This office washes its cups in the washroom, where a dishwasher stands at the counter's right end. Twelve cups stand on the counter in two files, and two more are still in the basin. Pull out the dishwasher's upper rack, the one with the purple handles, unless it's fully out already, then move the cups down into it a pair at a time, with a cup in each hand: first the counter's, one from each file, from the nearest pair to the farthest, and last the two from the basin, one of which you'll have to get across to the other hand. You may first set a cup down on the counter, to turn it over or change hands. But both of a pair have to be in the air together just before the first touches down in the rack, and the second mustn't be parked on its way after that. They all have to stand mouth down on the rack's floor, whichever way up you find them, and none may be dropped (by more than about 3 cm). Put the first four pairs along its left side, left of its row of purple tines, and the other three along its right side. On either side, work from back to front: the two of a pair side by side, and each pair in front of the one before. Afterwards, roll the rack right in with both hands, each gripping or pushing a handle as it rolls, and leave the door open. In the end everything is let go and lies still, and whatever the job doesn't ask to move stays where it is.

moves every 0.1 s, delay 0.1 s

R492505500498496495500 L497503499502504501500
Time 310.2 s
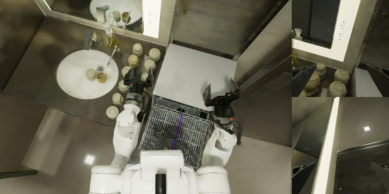C572 R574688326476430567596492526085e567771210 L494733364520513597596477484086e460773232

R484510500496492491500 L494506497504507501500
R475517500494488486500 L487511495503510503500
R469522500492485482500 L487513494502513504500
R464527499490482479500 L482515492501514506500
R460530498490481477500 L481517490501515508500
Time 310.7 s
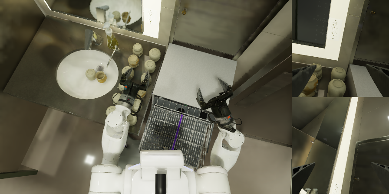C572 R560697326444449565582473550085e581767211 L490738361540510591591483462086e443770227

R456532496489480475500 L478518488500515509500e446480489
R453534495489479473500 L477520486499516510500
R450536493488478472500 L476522483498515512500
R449538492488479472500 L475523482497514513500
R448540490488480471500 L475523479496514513500
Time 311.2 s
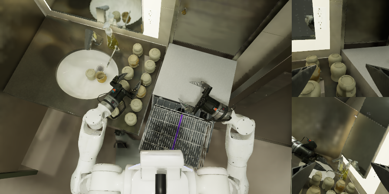C572 R535715324410497543540459582085e606755225 L480747353562520576578499437086e419759223

R449541488488480470500 L474523478496513514500
R450540486489482470500 L474523476495510514500
R451540486490483470500 L475523475494509515500
R452539484491484470500 L476522473493508515500
R453537485492485470500 L475520471492506515500
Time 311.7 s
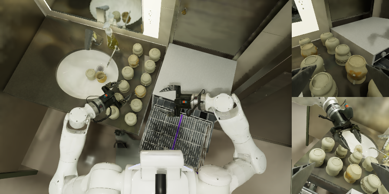C572 R510738317415552508492472596085e614737256 L468758341567543560563511423086e405744219

R454536484493487471500 L476519469491504514500
R456536485494489472500e457459565 L478517468490503514500
R461534485496490474500e456456554 L479514468489501514500
R465534488498492475500 L480511468488500514500
R469531489499495479500 L482507468487500513500
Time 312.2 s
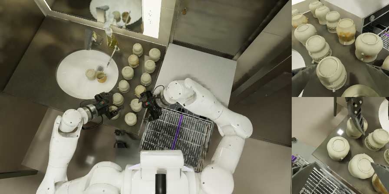C572 R488757309449585487466494594085e595721286 L455767325554569547557511418086e398732216

R472529490501496482500 L482505469486500512500
R479524493502498487500e464473516 L484500473485502510500
R483520493503499490500e473475511 L485497475484503509500
R493511500503500494500 L489497487490501506500
R497503499 L496499497497500502500
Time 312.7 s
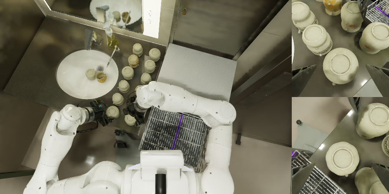C572 R478767305468594487461500592085e578711296 L448767313542586528554501416086e393722219

hold
hold
hold
R500506499 L501506501
R499512499 L503511502
R498520497 L505518504
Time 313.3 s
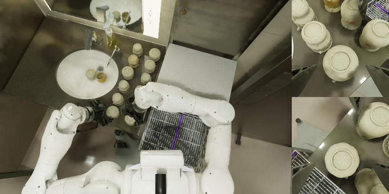C572 R478770306469594487462500592085e576711296 L448770313541587527554501416086e392720220

R496524496e499503500 L507522505
R497521496e499499500 L506519503
R499516499 L505514502
R498509500 L502508502e498492501
R499506499 L501505501e498491500
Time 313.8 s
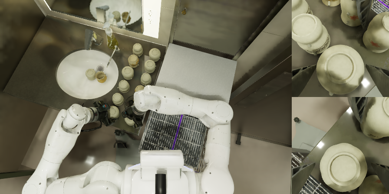C572 R476778304469594487461500592085e576713296 L451778314542587527554500416086e392720221

R499502500 L499502501
Re500495501
Re500495501
hold
hold
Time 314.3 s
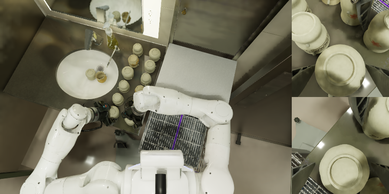C572 R476779305469594487461500592085e575712296 L450778314541587527554500416086e392719221

hold
hold
hold
hold
hold
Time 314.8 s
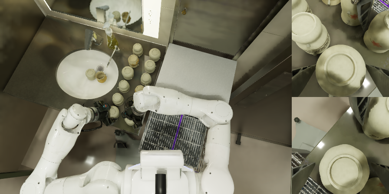C572 R476779304469594487461500592085e575712296 L450778315541587527554500416086e392719221

R501501500500500500492 L500501500500500500492
R500502500500500500492 L501501500500500500492
R500501500499500500484 L501501499500500500484
R500501499499500500484 L501501499500500500484
R500499499500500500484 L500499499500500500484
R500498498500500500484 L500498499500500500484
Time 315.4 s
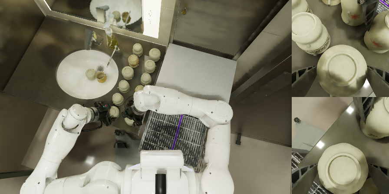C572 R476779305469594487462500592067e576711296 L450778315541587527554501416072e392718221

R500492499500500500492 L500492499500500500492
R500486500500500500492e501484502 L500487499500500500492
R500475501500500500492e501476502 L499477500500500500492
R502470503 L499470500
R504471503500500501490 L505468507492509507490
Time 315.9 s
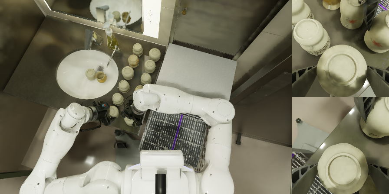C572 R476771304469594486461501592067e577706296 L450770314542587526554500416072e393711228

R506475503500501502490 L511471513482518514490
R510480502499502503490 L510473517484521517490
R512483500498503503490e520488495 L510477515489521516490
R515489500498505503490e523490494 L513481511494524514490
R517492502499505503490 L515483511498526513490
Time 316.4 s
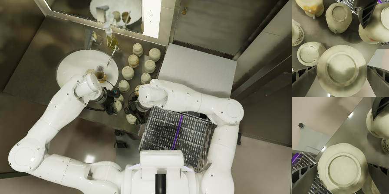C572 R481762305464592486466501594067e584701294 L457757319520598494519490402072e400679256

R519496501498506504490 L516486510501527512490
R519497500498506504490 L518488510504528511490e535464521
R521501499498507503490e529502487 L518491509505530509490e533466513
R521502499498507504490e530501485 L517491509507530509490
R524504500498508503490 L518495507507531508490
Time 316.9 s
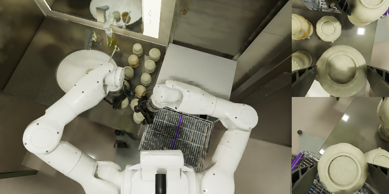C572 R492761305457589488478502597067e597703288 L466751324498600497469496405072e416662268

R524506499497509503490 L521496505508533507490
R524507499497509503490 L521498504508534507490e519480498
R524508499497510503490e528503478 L522498504508534507490e520479496
R524508499497510503490e528500476 L520500503508534507490
R526509500498510502490 L521503502507535507490
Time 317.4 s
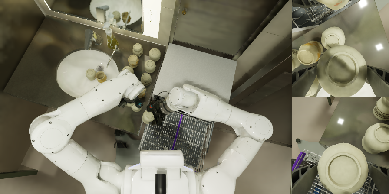C572 R504765305450586492495507600067e611706277 L477750327489598517420502440072e425654269

R525511500497511502490 L523505500507535507490
R525511499497511502490 L523506500507535506490
R526512499497511502490e522499471 L523508498506536507490
R526512499497512502490e521496470 L522509498506536508490e507495499
R526512500497512502490 L522511496505535508490e507496501
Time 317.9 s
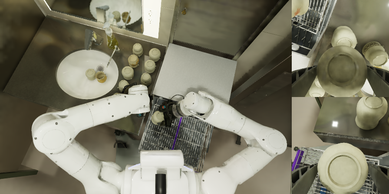C572 R518771305446584498515511598067e622707263 L490753328494593535400494500072e428653269

R526512500498512502490 L520512496504535509490
R526514499497513501490 L519515494503535510490
R526513498497513501490 L519517493502535510490
R525512499498513501490 L518519493502535511490
R526513499498513501490 L517520493502534512490
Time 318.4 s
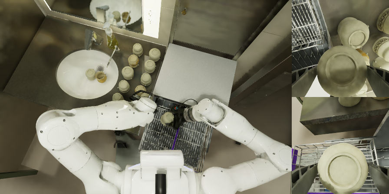C572 R531777306445583508537516592067e629706247 L499759326503590543422475557072e431654273

R526513499497513501490 L516522491501534513490
R526514499497513501490 L516522491500534514490
R525514499498513500490 L515523491500533515490e519503514
R525514498498513500490 L514522492500532515490e526498512
R525512498498513500490 L511522494500531516490
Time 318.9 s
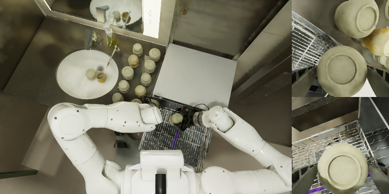C572 R544784305447583518557519580067e632704234 L508770322506590542478460589072e440656280

R525512498498513500490 L511522495501531517490
R524512499498513500490 L512522495500531518490e545491506
R524512499498513500490 L512522495500530518490e557483498
R523511499498512500490 L508519501501529519490
R522511498499512499490 L508519501500528519490
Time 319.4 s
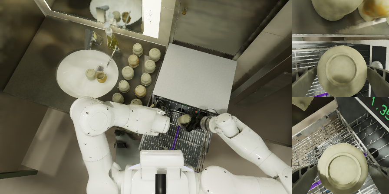C572 R556789305452584526573521565067e633701224 L513781319502591541536461585072e458654282

R521510499499512499490 L509518503500527519490e558495489
R520509499499511499490 L509517505500526518490e557499487
R518508501499510499490 L508515507500525518490
R517508500499509499490 L508515507500523518490
R515506500500508499490 L508513507501520516490e529514499
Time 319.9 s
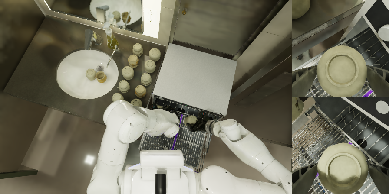C572 R567794305461585534585520548067e632698218 L518792319490590543584484552072e485655277

R514506500500508499490 L507511507501518514490e520516503
R509504500500506500490 L507510504500514511490
R507503500500504500490 L506508503500512509490
R504501500 L502503504500506505490e504507504
L500500502e496504507
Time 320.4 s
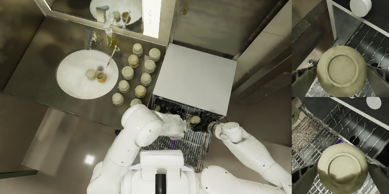C572 R572796305465586538590519540067e632697216 L521796321485587547595501530072e496660276

hold
hold
hold
hold
L500506500
L500512500
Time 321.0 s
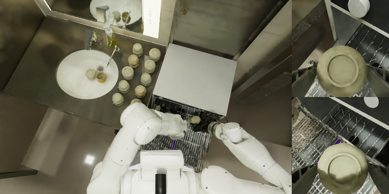C572 R572796305465586538590519540067e632697215 L521796321485587547595500531072e495663279

L500521499e497521517
L500527500e496528522
L499530497
L499528499
L500522501
